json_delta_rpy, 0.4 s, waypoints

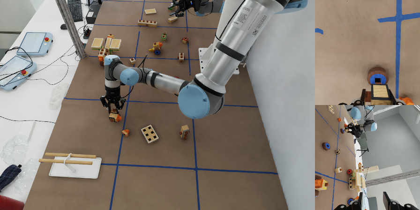R 353 -159 278, 85 51 -14, 26 -15 95, 45. L 658 519 65, 6 37 -93, -99 14 -1, 43. Camera 385 1124 1007, 2 -57 -82, -100 -4 0

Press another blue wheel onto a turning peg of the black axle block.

{"right": {"position": {"x": 0.0, "y": -0.2, "z": 0.2}, "grip": 0.52}, "left": {"position": {"x": 0.0, "y": 0.1, "z": -5.7}, "rotation": {"roll": -0.1, "pitch": 0.0, "yaw": 0.2}, "grip": 0.04}}
